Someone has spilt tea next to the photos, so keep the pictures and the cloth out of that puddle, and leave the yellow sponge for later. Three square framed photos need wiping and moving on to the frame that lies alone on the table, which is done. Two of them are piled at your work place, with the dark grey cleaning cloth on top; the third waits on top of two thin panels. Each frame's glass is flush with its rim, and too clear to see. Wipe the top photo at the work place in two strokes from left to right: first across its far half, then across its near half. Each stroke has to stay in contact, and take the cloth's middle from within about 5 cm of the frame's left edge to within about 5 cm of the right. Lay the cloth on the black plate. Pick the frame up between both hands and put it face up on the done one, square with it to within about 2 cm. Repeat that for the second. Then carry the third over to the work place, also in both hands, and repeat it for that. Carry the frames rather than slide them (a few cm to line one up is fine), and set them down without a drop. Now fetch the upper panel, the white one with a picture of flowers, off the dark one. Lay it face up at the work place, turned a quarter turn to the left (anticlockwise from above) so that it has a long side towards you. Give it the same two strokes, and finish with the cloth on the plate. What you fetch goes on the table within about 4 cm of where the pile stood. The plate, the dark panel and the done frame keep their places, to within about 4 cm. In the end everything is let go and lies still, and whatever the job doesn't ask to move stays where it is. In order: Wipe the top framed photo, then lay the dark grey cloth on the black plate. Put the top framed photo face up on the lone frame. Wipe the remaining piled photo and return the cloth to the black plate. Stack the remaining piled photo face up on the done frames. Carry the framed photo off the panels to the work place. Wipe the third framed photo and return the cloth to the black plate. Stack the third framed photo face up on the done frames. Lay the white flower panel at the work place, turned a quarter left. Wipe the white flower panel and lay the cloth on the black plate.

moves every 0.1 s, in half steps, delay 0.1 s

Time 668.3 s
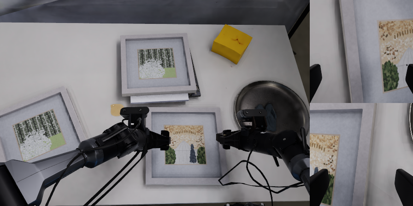C565 R564698314468587538595529512079 L504698311529592527596472490100

R483506487 L510504496498496502500
R483506487500498504500 L510504496
R485506487500498504500 L510504496
R485506485 L510504496498498502500
R481506483500496504500 L510504496
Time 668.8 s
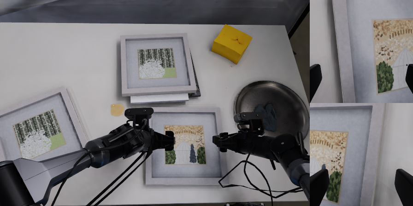C565 R561698312465585539594532514079 L507699311529592527596472492100

R487506487 L506504496
R492506492 L500502496
R494506494 L496502498
R496508492 L496500500
R496508492 L496500500
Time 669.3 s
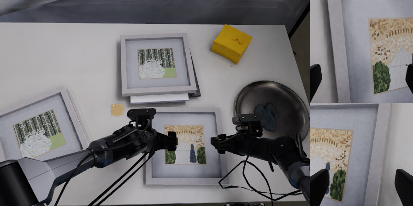C565 R560698312464584540593533516079 L508700310529592526596472492100

R496508492 L496500498
R498506494 L496502498
R498502498
hold
hold
